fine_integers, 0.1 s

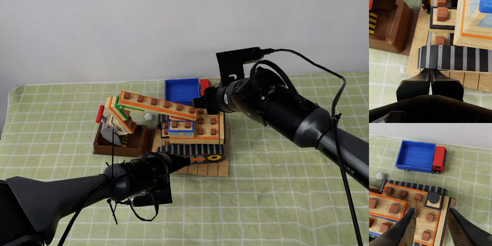R 393 -50 217, 57 20 -80, 23 -97 -7, 36. L 312 93 53, 49 5 -87, 10 -99 1, 0. Camera 13 -3 711, 54 5 -84, 1 -100 -5
39287,-5033,21748,-28317,-3019,-9351,3592,31151,9263,5312,-30129,-1545,-7996,0

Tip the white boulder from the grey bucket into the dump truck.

40263,-3330,23999,-27775,-4582,-9244,5446,29673,9331,6810,-30535,-3050,-7821,0
